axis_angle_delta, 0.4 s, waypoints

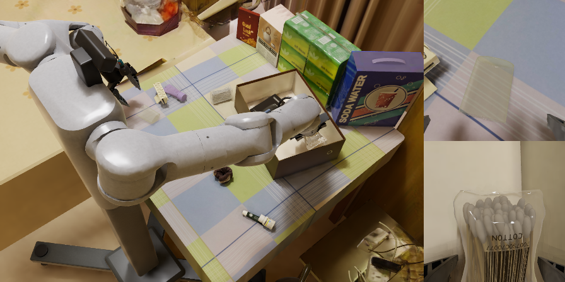R 653 -176 51, 50 8 -86, 84 -30 46, 54. L 230 298 94, 29 -45 -85, -84 -54 0, 83. Camera -116 -616 1174, 35 45 -82, 80 -60 0

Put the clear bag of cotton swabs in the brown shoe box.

right position: -0.1 0.1 -1.1; rotation: -0.21 0.80 0.57 0.1; gripper: 1.4
left position: 0.0 0.0 0.0; rotation: -0.74 0.38 0.56 0.1
